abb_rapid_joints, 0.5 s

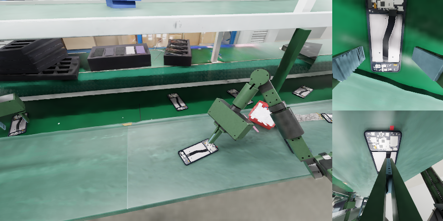R joints 156 -72 -123 -78 80 119 114, 534 -179 61, -20 40 -89, -89 -45 0, 0. L joints -133 -42 115 -75 -48 96 -34, 655 720 19, 15 9 -98, 51 -86 0, 86. Torso joints 582. Base. Camera 138 3 565, 75 0 -66, 1 -100 1
T_ROB_R: MoveAbsJ [155.9,-71.9,-123.2,-77.9,79.9,119.1,113.9], vmax, fine, tool0;
T_ROB_R: g_MoveTo 0.0;
T_ROB_L: MoveAbsJ [-132.8,-42.1,114.8,-75.1,-47.9,96.0,-34.3], vmax, fine, tool0;
T_ROB_L: g_MoveTo 86.0;
Set_torso [582.0];
Set_base [0.0,0.0,0.0];

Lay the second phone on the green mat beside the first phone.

T_ROB_L: MoveAbsJ [-132.4,-42.3,114.8,-74.5,-47.6,95.0,-34.0], vmax, fine, tool0;
Set_base [0.0,0.1,0.0];
